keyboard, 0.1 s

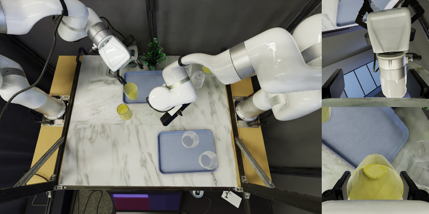R 11 736 334, 4 88 47, 69 -36 62, 74. L -107 568 328, 62 35 -70, 77 -43 47, 88. Camera 872, 0 94 33, 100 0 0

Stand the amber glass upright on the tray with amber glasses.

R> d1 f8 w6 k5 e2 j1 x28
